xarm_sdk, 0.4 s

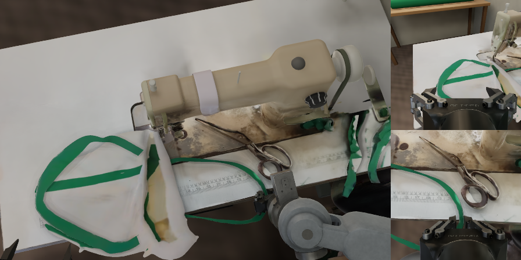R 330 -146 14, 43 1 -91, 3 -100 1, 16. L 300 332 192, 78 -24 -58, -30 -95 -2, 102. Camera 123 70 1162, 33 -8 -94, -23 -97 0
right.set_servo_cartesian([330.4, -145.7, 13.9, 179.6, -25.2, 1.9])
right.set_gripper_position(130)
left.set_servo_cartesian([300.2, 332.1, 191.6, -178.1, -54.6, -19.3])
left.set_gripper_position(850)

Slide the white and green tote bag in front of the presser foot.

right.set_servo_cartesian([313.7, -153.0, 13.9, 179.8, -25.0, 2.5])
right.set_gripper_position(0)
